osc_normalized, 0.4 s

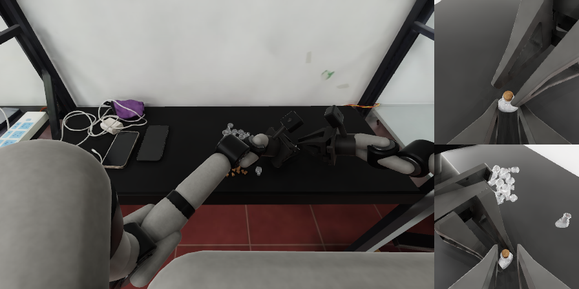R 504 -179 54, 44 80 -41, 88 -48 0, 19. L 503 -164 28, 30 -84 -45, -94 -33 1, 18. Base. Camera 64 62 499, 70 1 -72, 1 -100 0

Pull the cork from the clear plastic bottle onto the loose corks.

[0.001, 0.014, 0.013, 0.003, 0.001, 0.005, 0.57, 0.000, 0.000, 0.000, 0.000, 0.000, 0.000, 0.74, 0.000, 0.000, 0.000]
